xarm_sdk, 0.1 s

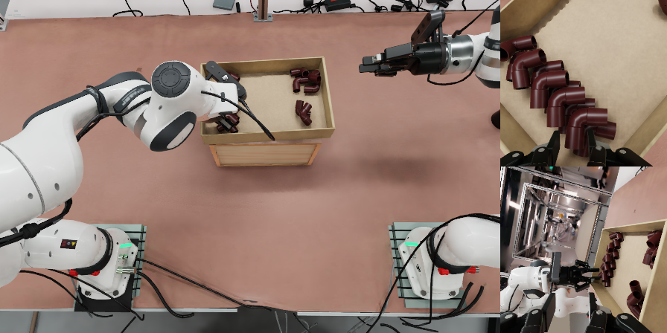R 427 -246 404, 0 99 -14, 21 -13 -97, 41. L 357 135 267, 28 -14 -95, -68 -73 -9, 35. Camera -55 34 1047, 32 2 -95, -1 -100 -2
right.set_servo_cartesian([427.5, -246.4, 404.2, -98.1, -12.3, 1.5])
right.set_gripper_position(388)
left.set_servo_cartesian([356.8, 135.1, 267.0, -174.4, -17.4, -44.6])
left.set_gripper_position(335)

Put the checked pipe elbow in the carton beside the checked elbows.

right.set_servo_cartesian([427.5, -245.5, 404.5, -98.2, -12.4, 1.8])
right.set_gripper_position(392)
left.set_servo_cartesian([355.2, 141.8, 301.1, -174.1, -17.0, -44.7])
left.set_gripper_position(332)
